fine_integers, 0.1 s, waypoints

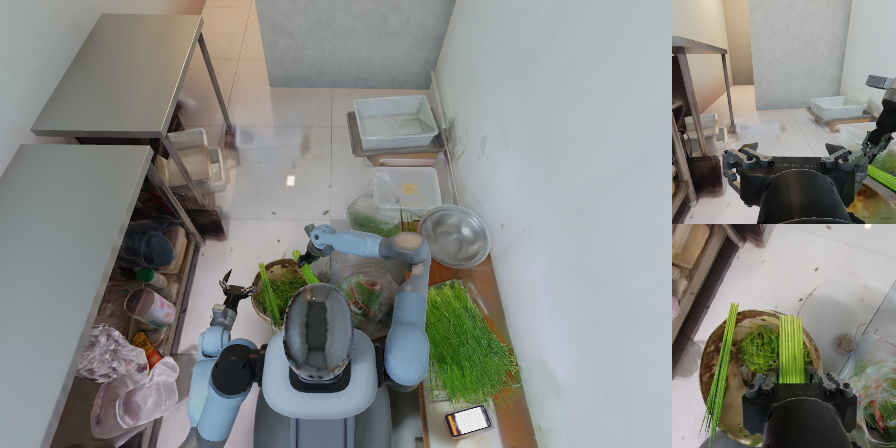R 481 98 429, -1 33 -94, 50 -82 -29, 39. L 390 312 584, 95 -15 -27, -16 -99 -1, 104. Camera -124 -21 1841, 50 -2 -86, 0 -100 2
48085,9791,42879,-27211,-7237,-1141,3912,39043,31182,58369,24304,-2007,18391,10360

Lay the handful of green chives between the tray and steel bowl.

47576,848,42841,-26426,-11791,-1148,2572,39051,31179,58373,24307,-2014,18385,10360
